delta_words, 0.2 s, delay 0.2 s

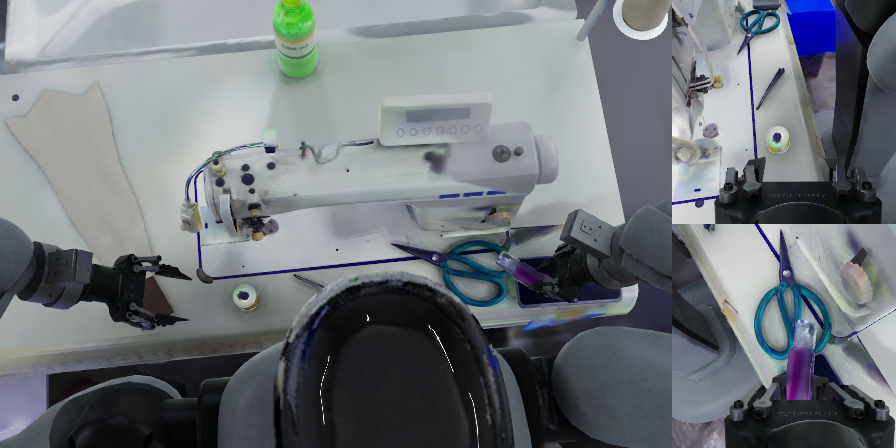R 303 1183 220, -28 96 5, 41 7 91, 25. L -221 1148 185, 66 75 -2, -4 0 -100, 58. Camera 1259, 0 97 25, 100 0 0

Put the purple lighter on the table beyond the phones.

R right 27 away 11 tipnear 1 cw 1 tipright 2 close 25 L open 1
